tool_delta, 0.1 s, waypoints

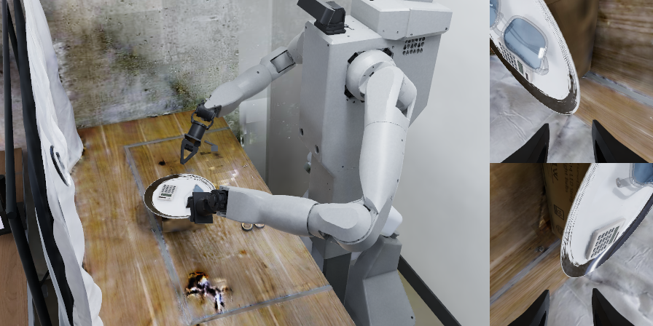R -232 1191 1757, -39 64 -66, 9 -68 -73, 35. L -183 1192 1451, -55 65 52, 10 67 -74, 35. Camera 1337, 0 56 83, 100 0 0

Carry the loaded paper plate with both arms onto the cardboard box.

R507497491502501500501 L499502488498500500501
